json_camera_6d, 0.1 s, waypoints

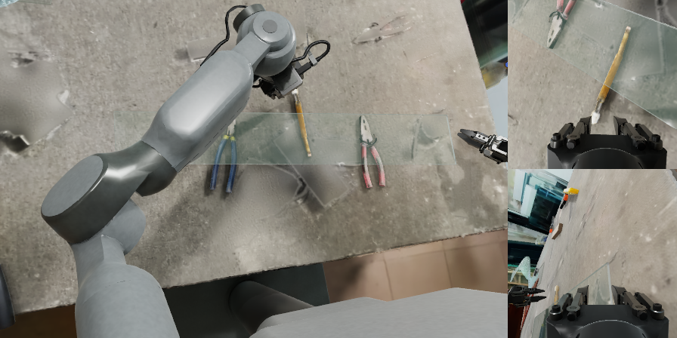R 516 -87 961, -81 -47 36, 31 17 93, 36. L 80 -179 894, 25 8 97, -82 55 16, 35. Camera 867, 16 -21 -96
{"right": {"position": [0.516, -0.087, 0.961], "rotation": [0.502, -0.865, -0.010, 0.312, 0.170, 0.935], "gripper": 0.036}, "left": {"position": [0.080, -0.179, 0.894], "rotation": [0.521, 0.829, -0.206, -0.817, 0.554, 0.161], "gripper": 0.035}}

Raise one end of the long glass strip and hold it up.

{"right": {"position": [0.517, -0.088, 0.962], "rotation": [0.501, -0.865, -0.022, 0.317, 0.160, 0.935], "gripper": 0.036}, "left": {"position": [0.086, -0.182, 0.900], "rotation": [0.455, 0.870, -0.190, -0.864, 0.483, 0.140], "gripper": 0.034}}
